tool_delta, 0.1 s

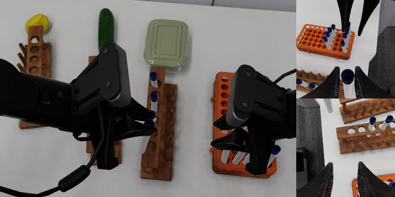R 116 505 217, -58 81 11, 22 3 98, 24. L -3 459 215, 77 63 11, 13 1 -99, 15. Camera 739, 0 87 49, 100 0 0

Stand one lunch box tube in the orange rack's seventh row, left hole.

R536475503504502493501 L505509486490505507485
